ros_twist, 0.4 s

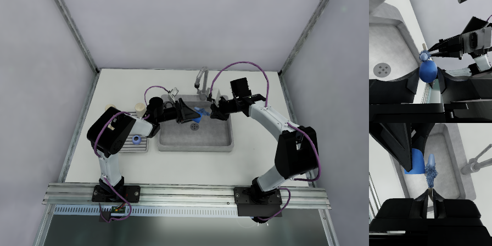R 333 -112 145, 24 72 -65, 96 -28 4, 11. L 320 -36 157, 31 -95 -7, -32 -17 93, 48. Camera -169 15 931, 50 0 -86, 1 -100 1

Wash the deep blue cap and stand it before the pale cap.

right_twist: {linear: {x: 0.027, y: 0.070, z: 0.020}, angular: {x: 0.02, y: -0.04, z: 0.15}}
right_gripper: {position: 0.000}
left_twist: {linear: {x: 0.003, y: 0.000, z: 0.002}, angular: {x: 0.00, y: 0.00, z: -0.01}}
left_gripper: {position: 0.003}
